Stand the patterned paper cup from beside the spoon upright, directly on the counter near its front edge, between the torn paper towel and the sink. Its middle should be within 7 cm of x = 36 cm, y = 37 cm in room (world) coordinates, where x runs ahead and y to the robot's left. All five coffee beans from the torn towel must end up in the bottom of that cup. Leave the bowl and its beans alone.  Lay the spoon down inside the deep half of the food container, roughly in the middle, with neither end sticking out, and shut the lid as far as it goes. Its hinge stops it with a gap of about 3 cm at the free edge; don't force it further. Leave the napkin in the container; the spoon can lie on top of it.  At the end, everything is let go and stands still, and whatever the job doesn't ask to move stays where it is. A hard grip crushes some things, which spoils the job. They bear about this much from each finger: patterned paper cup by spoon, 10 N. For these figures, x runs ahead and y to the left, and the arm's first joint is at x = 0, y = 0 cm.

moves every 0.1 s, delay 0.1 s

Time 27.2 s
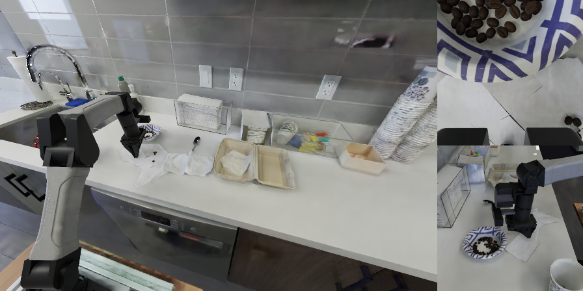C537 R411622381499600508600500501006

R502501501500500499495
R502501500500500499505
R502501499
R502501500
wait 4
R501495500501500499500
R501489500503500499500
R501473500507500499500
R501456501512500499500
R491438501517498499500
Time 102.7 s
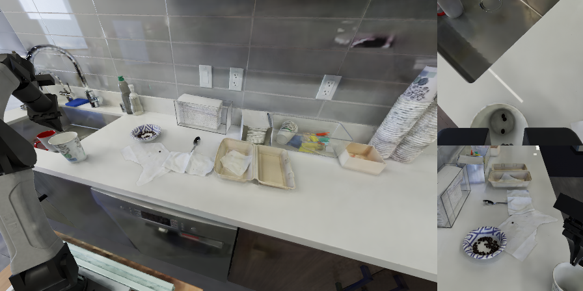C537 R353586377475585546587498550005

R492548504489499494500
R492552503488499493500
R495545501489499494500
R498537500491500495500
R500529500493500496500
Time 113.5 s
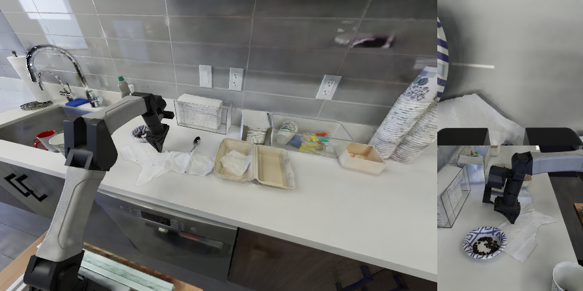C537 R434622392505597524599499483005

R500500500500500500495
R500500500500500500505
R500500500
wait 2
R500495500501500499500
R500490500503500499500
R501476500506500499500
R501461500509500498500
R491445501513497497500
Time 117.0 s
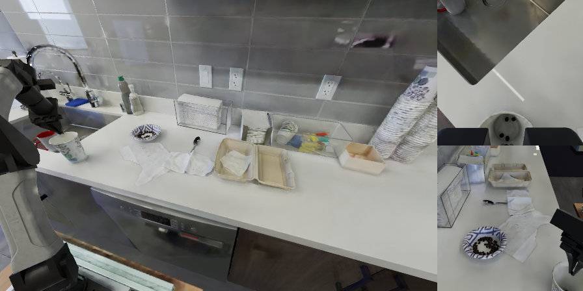C537 R349589378475586544586499551005

R502487494
R501487495
R501487496
R500490497
R501492497
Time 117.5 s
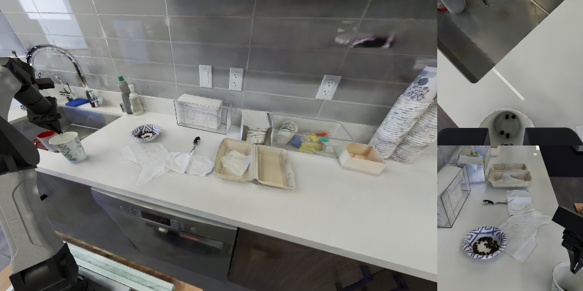C537 R350588377475586544586499552005

R501492498
R501492499
R501494499
R501497500
hold
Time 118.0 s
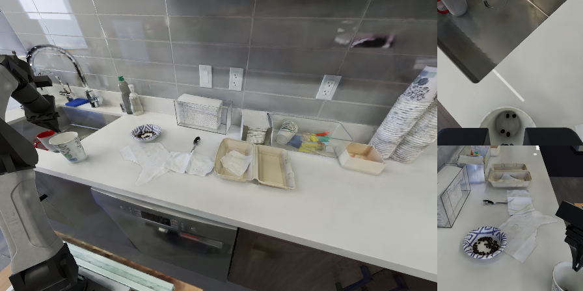C537 R350586376474585545586499552005

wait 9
R500506501
R499511502498500499500
R499523503495500497500
R498533505493500496500
R498544506490500494500
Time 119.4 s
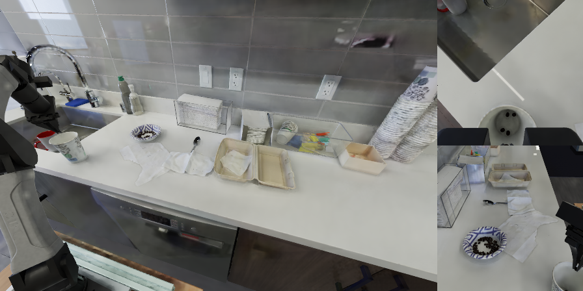C537 R350587376475586545586499552005

R498556506488500493500
R499557505487500493500
R500550503489500493500
R500541502491500495500
R501537501492500495500
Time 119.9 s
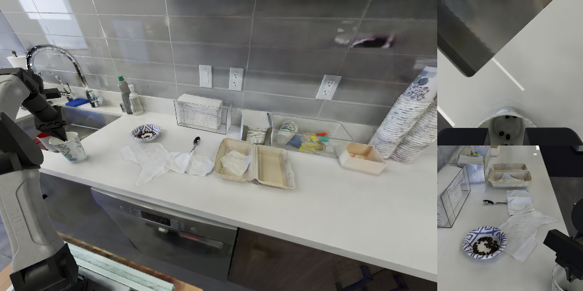C537 R349598377479590537585499552005

R501533500493500496514
R501530501493501496511
R500528502494501497506
R500525502495500497500
R500522502495500498500
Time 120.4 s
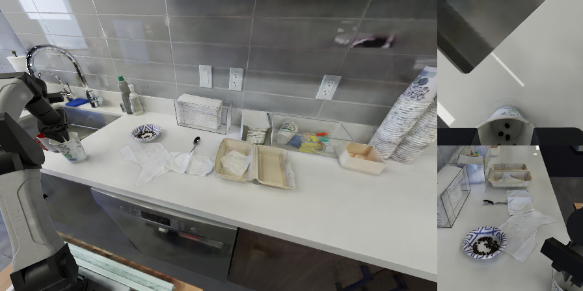C537 R350601377481592535585499552014

R500522502495501498500
R500520502496500498500
R500514501497500499500
R500506500
hold
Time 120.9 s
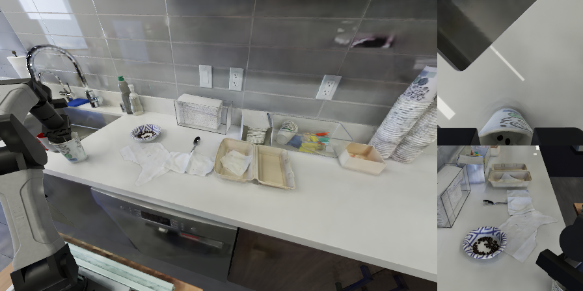C537 R350607377483594530585499552014

hold
R498498502
R498498502
R498498501
R498498501
R499498501
R500498501
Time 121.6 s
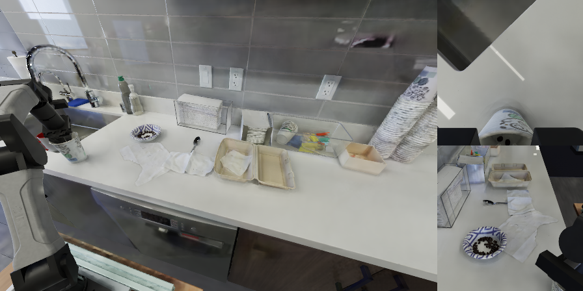C537 R350607377483594531585499552014

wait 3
R500493500502500501500
R500487500503500501500
R500472499506500503500
R501456498510500505500
R503438496514500508500
R505421494518501510500
R515418501520503511510
R524427509519505511510
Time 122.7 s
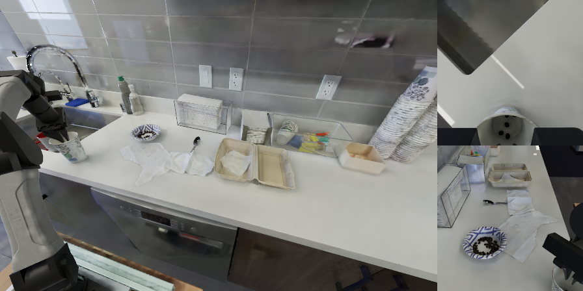C537 R350596376478590539585498552017

R539455524515508508500
R552479536511511506500
R559494538508512504500
R559498536508511504500
R556493532509510504500
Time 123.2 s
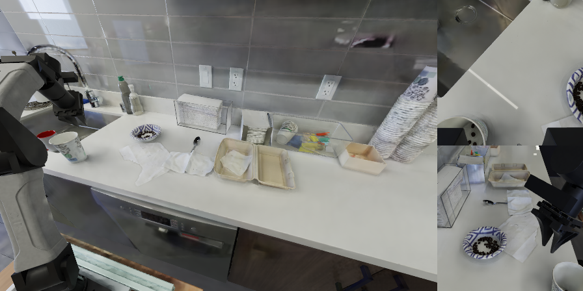C537 R369586388479582554592498538024

R555487530512509504500
R557483527513509504500
R559484524513509503500
R561485520513509503500
R561487518512509502500
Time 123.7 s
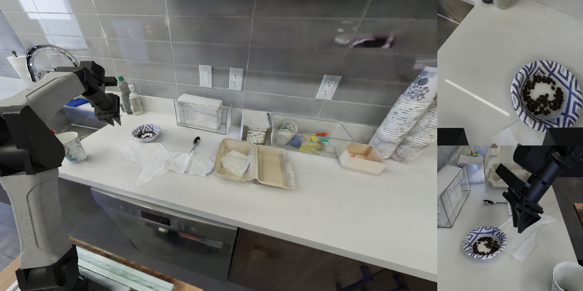C537 R395591400488578562598499521024

R562488514512508501500
R562488512512508501500
R562491507511508500500
R562492505511508500500
R562492502510508499500
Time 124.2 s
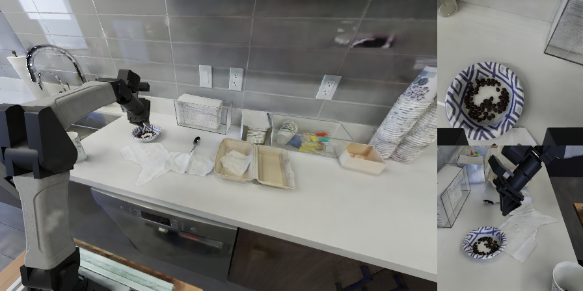C537 R423596405497574568600499505024

R562492500510508498500
R562493496510508498500
R562496493510508498500
R561497488509508497500
R561494487509508497500
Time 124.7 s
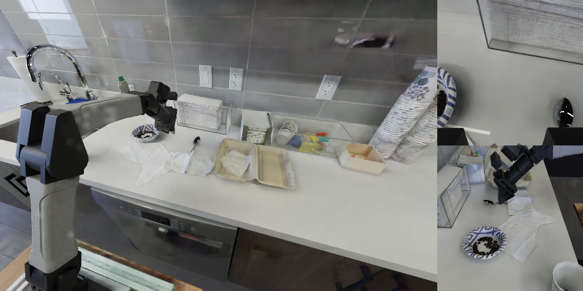C537 R451604403509571570599499489024

R553493488509507496500
R545494489508506497500
R527497493506503498500
R513497497504500499500
R502494502504498499500
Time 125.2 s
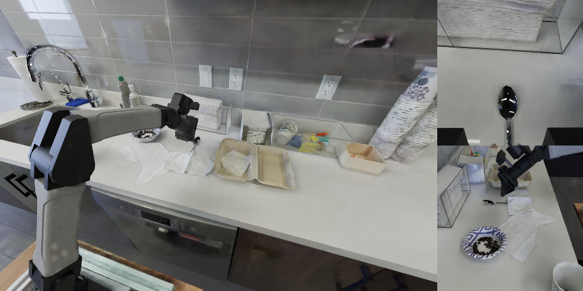C537 R472608396519568571597497477024

R497493503503498499500
R497494501
R497495500
R497496499
R497496499
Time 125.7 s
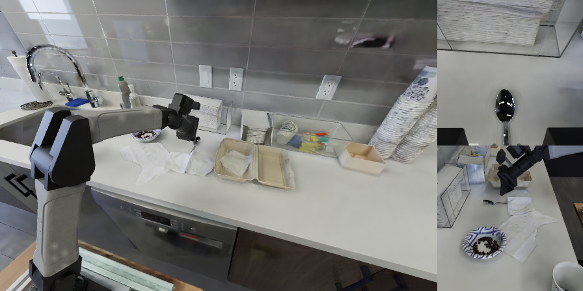C537 R473608397519566573597497477024

R497495499
R497493500
R498492500
R499492500
R499493500
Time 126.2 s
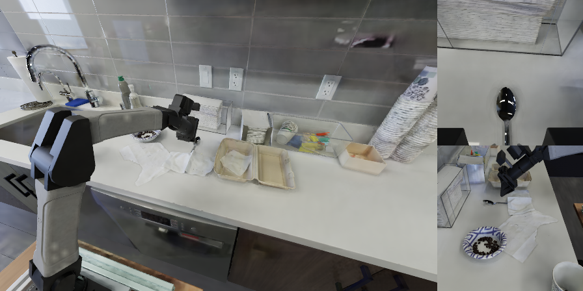C537 R473609397518566573598498478024

R499494500
R499496500
hold
hold
R499502501
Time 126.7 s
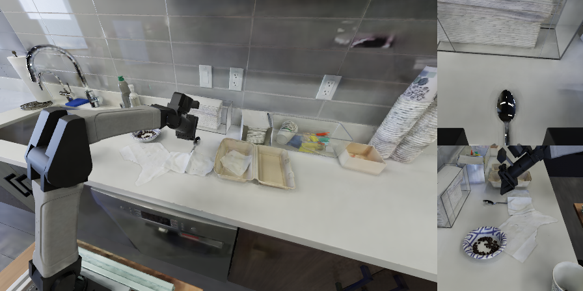C537 R473606397518565574598497478024

R499502501
R500502500
R500502500
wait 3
R501502500
R502506502500499500500
R503509504
R504518508499497500500
R505526511499496500500
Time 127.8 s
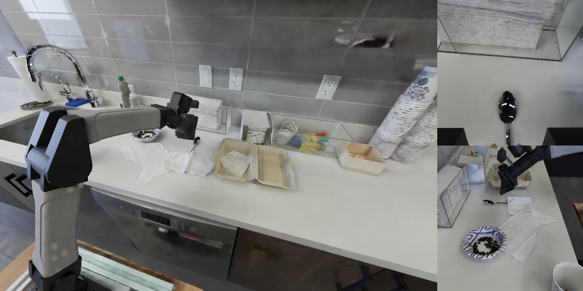C537 R472606398518564574598497479024

R505528510498497501500
R506534509497497502500
R505534507496498502500
R506530506497498502500
R505527505497499502500
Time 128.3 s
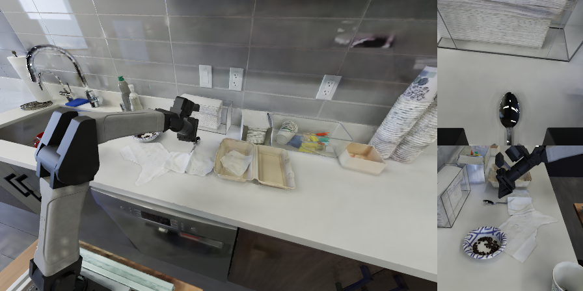C537 R472611400515565575598497483024

R505525504497500502500
R505525503497500502500
R506524502497500502500
R505525502496500502500
R504527502496500502500
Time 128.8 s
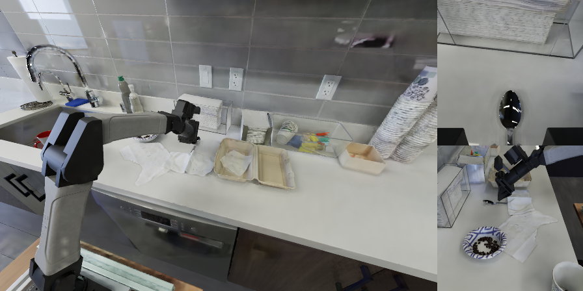C537 R472614401514566574599497483024

R504526501496500502500
R505523501496500502500
R505520501497500501500
R505519501497500501500
R505518501497501501500
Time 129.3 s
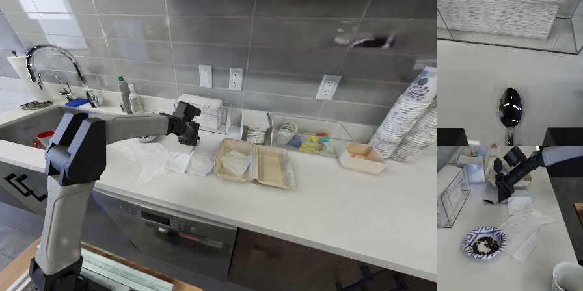C537 R472617401514567573599498484024

R505518501497501502500
R504516501
R503508501
R502499502
R502499501
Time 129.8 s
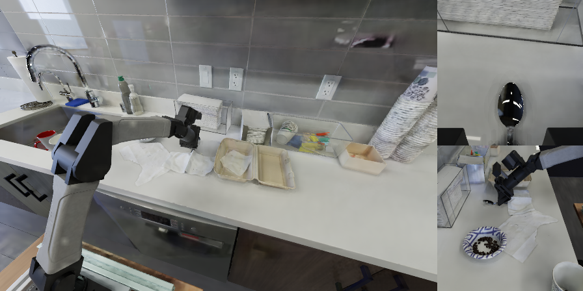C537 R473621401513569571599499484024

hold
hold
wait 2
R500499499500500500492
R500500499500500500492
R500500499500500500488
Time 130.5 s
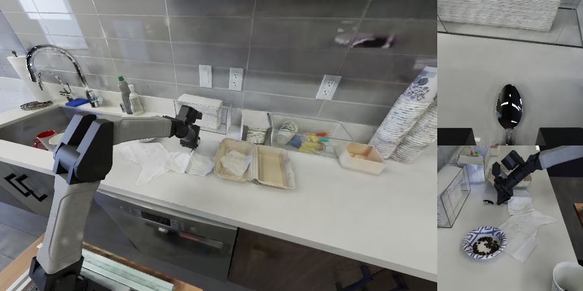C537 R473621401513569571599499484016

R500500499500500500489
R500500499500500500493
R499500499500500500495
R499500500500500500495
R499500500500500500495
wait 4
R500498505501500500495
R502496510503500499495
R504493521506500499495
R507489531509500498495
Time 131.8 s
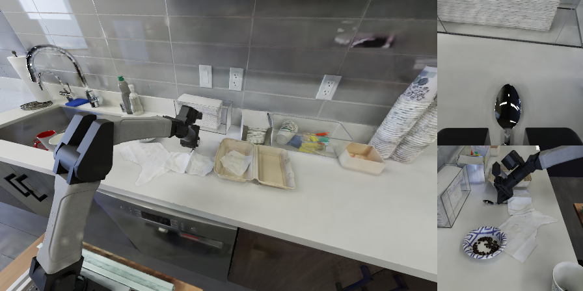C537 R473621402513569572599498484005

R508486538512500498495
R506482541514500498495
R502466534515500497495
R498451527516500496495
R496432518517499495495
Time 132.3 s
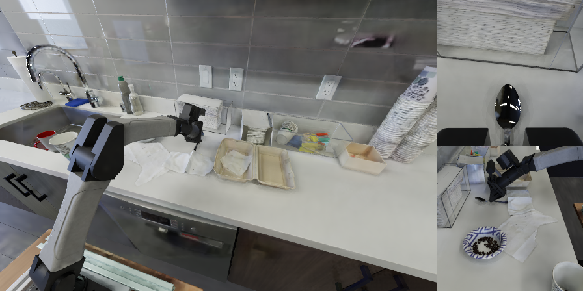C537 R477619411515561578598497483005

R495415511518499493495
R499398502520500492495
R503383496521500490495
R522400486516500490495
R540428477509501492495
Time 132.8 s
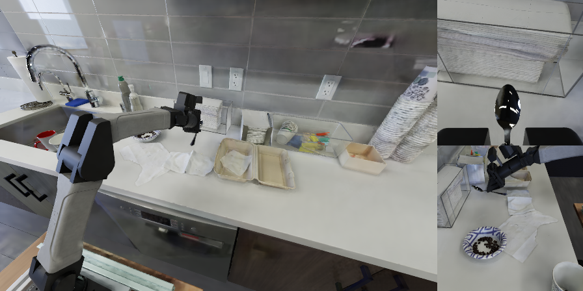C537 R477600413518550585598494483005

R556465464500502495495
R561495455492502498495
R555512454488501500495
R547523458487499501495
R540530456486497503495
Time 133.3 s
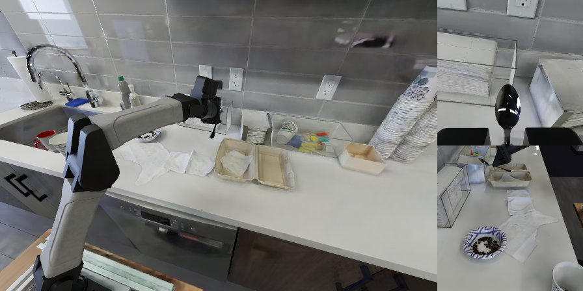C537 R503585399528545585596487475005

R537529454487497504495
R530522458490496504495
R528516459492497503495
R517510470494497502495
R508508481496496502495
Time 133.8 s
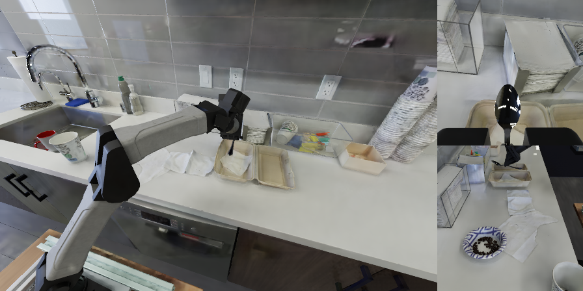C537 R521594381527556578596488475005

R500506491497496502495
R495504500498495501495
R495503502499496501495
R496502501
R497501501
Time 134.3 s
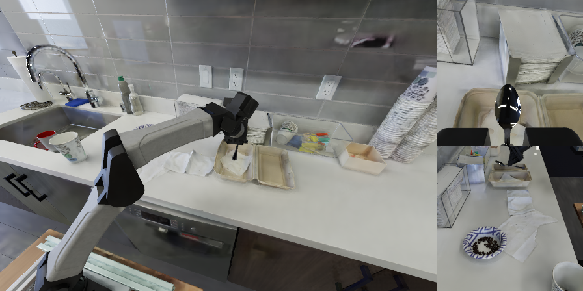C537 R523595377525558577597489477005

R497501501
R498501501
hold
hold
hold
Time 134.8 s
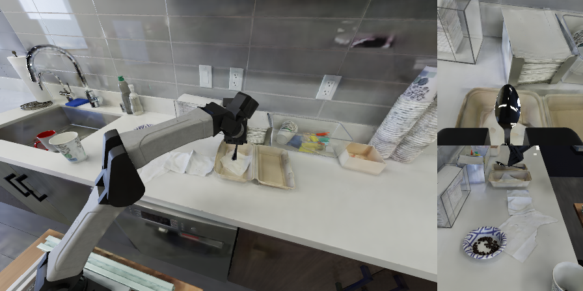C537 R522595377523559578597489479005

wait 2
R500505501499500500495
R501510502499500501495
R501525503497500504495
R502538504495500506495
R501548504494500507495
R499551503494500508495
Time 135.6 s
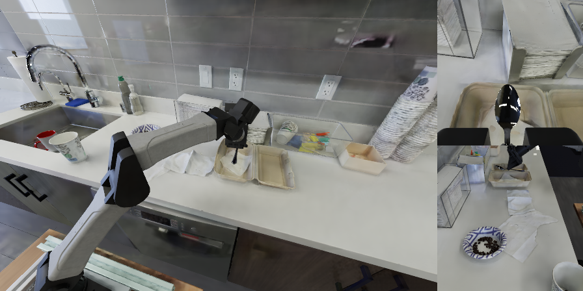C537 R523603378521562576598492479005

R497541501495499507495
R497534500496499505495
R496526500496500504495
R496520500497500503495
R496515500498500503495
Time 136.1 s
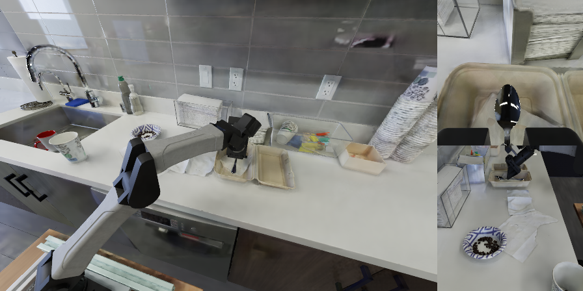C537 R523615378517567573598498480005

R496513500498500502495
R496512500
R496511500
R497511500
R497511500
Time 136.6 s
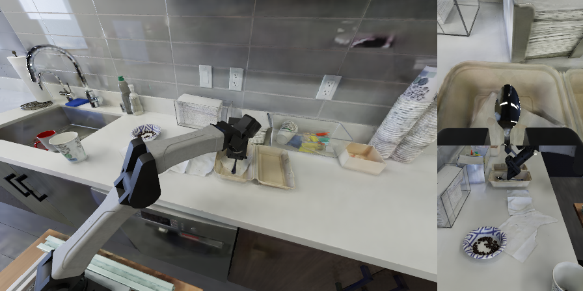C537 R523616378516567572598498480005

R497509500
R498507500
R500504500
R503499500
R504498500
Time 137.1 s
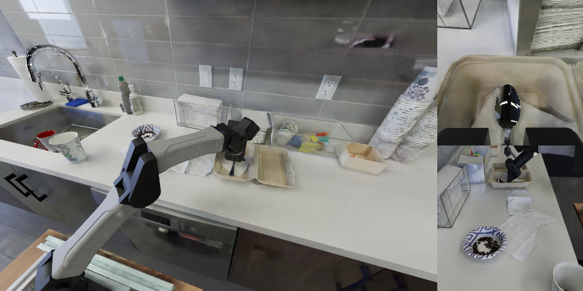C537 R521620378514569571598500481005

R504497500
R503497500
R503498500
R502498500
R502498499
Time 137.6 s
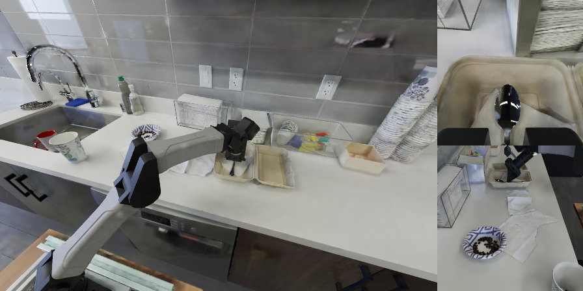C537 R521619379514568572598500481005

R501499499
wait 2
R501499499500500500517
R500499499500500500517
R500499499500500500515
hold
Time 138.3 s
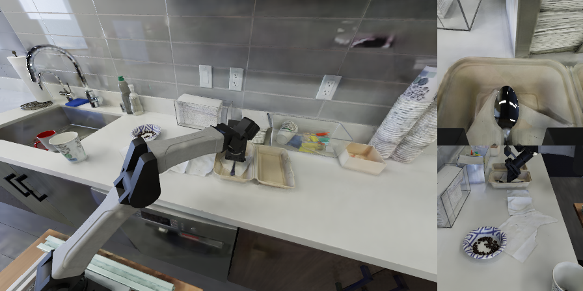C537 R522619379515568572598499480023

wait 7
R500493500
R500488500501500499500
R500471500503500496500
R499455500505500494500
R500437495507503492500
R501420491510507491500
R505421484511514495518
R511433479511520500518
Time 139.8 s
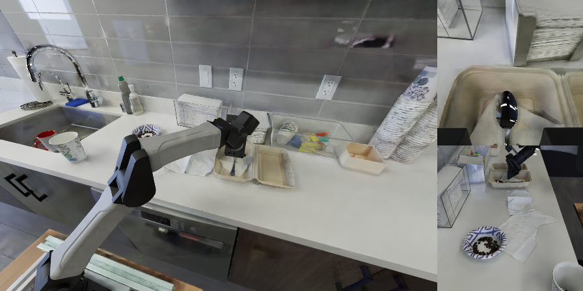C537 R521610378518565573598496479026

R517456475510524505508
R518476473509526510500
R515487474508527513500
R514485476509527513500
R513477478511527510500
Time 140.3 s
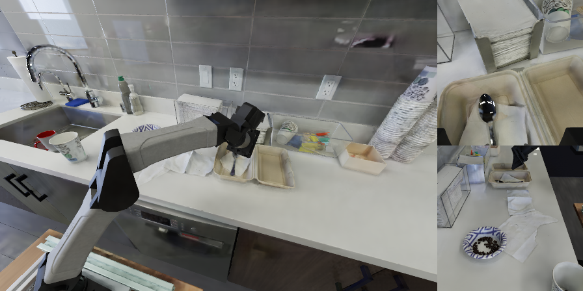C537 R527602369533562571588506453040

R513470478513527508500
R514467478514527507500
R516467479515527507500
R516471479515527507500
R515475478514527508500
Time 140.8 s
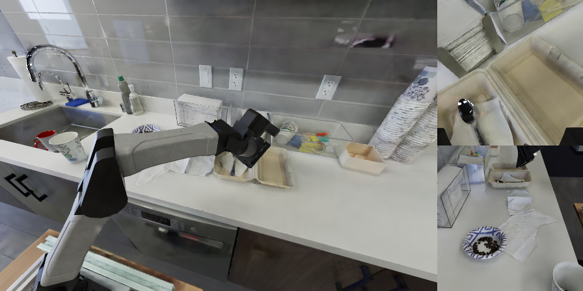C537 R531602360545562564568523430040

R514479478514527508500
R514479479515527507500
R514480478515527507500
R515480478516527506500
R516481478516527506500
